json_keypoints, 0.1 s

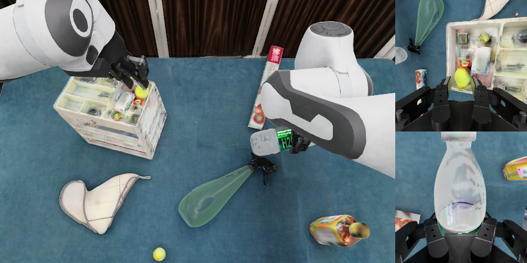R 451 -238 140, -27 -5 -96, -96 -8 28, 59. L 531 160 267, -7 -31 -95, 20 93 -31, 35. Camera 176 -3 860, 37 2 -93, 4 -100 0
{"right": {"points": [483.8, -231.5, 255.0, 488.6, -234.8, 128.8, 413.1, -241.3, 150.8]}, "left": {"points": [539.4, 196.3, 381.3, 536.6, 185.2, 258.7, 525.5, 133.8, 276.1]}}

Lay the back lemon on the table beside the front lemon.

{"right": {"points": [437.5, -207.8, 275.3, 410.9, -240.4, 161.2, 374.7, -234.2, 174.6]}, "left": {"points": [542.3, 195.4, 375.5, 539.1, 184.1, 253.0, 528.2, 132.9, 270.4]}}
